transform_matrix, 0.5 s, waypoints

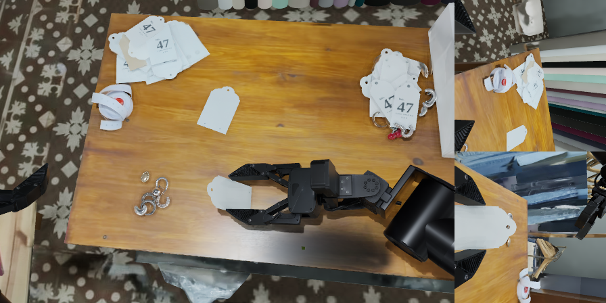R 330 80 60, 4 96 -28, 100 -4 -1, 59. L 378 426 167, 75 -36 -56, -41 -91 3, 103. Camera 151 26 879, 31 8 -95, 3 -100 -7
right matrix: 0.026 0.999 0.039 0.330 0.276 -0.045 0.960 0.080 0.961 -0.014 -0.277 0.060; gripper: 0.059
left matrix: 0.521 -0.415 0.746 0.378 -0.211 -0.909 -0.358 0.426 0.827 0.030 -0.562 0.167; gripper: 0.103

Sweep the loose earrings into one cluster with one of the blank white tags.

right matrix: 0.002 0.999 -0.035 0.334 0.276 0.033 0.960 0.159 0.961 -0.011 -0.276 0.060; gripper: 0.045
